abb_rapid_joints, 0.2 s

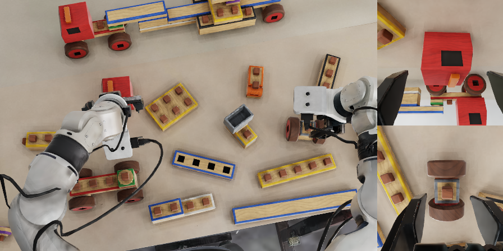R joints -77 -64 71 51 24 -2 81, 333 -258 73, 4 26 -97, 98 -18 -1, 46. L joints -102 46 -104 28 37 -34 -35, 413 129 76, 49 1 -87, -2 100 -1, 80. Camera 70 17 929, 31 -3 -95, -10 -100 0
T_ROB_R: MoveAbsJ [-76.7,-64.4,71.4,50.6,24.2,-2.4,80.6], vmax, fine, tool0;
T_ROB_R: g_MoveTo 46.4;
T_ROB_L: MoveAbsJ [-101.9,46.3,-104.3,27.9,37.3,-33.9,-34.7], vmax, fine, tool0;
T_ROB_L: g_MoveTo 80.2;

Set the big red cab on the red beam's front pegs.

T_ROB_R: g_MoveTo 47.2;
T_ROB_L: MoveAbsJ [-98.2,39.6,-106.4,39.9,41.2,-35.9,-27.2], vmax, fine, tool0;
